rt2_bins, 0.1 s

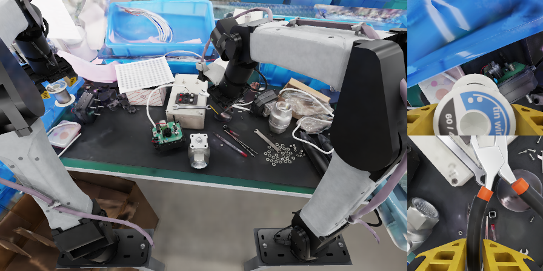R 342 -51 131, 21 19 -96, 68 -73 0, 12. L 398 427 152, 15 26 -96, 78 -63 -5, 58. Camera -76 0 566, 59 0 -81, -1 -100 0

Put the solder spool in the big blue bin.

0 130 134 128 128 129 136 255 132 138 128 128 127 122 212
